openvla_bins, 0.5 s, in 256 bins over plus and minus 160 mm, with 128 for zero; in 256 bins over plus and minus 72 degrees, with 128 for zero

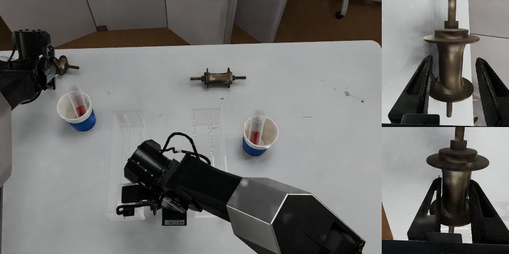R -47 157 696, -18 33 93, -2 -94 33, 28. L -375 -171 882, -19 -35 92, 12 -94 -33, 47. Camera 755, 0 -44 -90

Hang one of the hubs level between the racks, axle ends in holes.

128 130 131 128 128 128 0 127 126 133 128 128 128 129
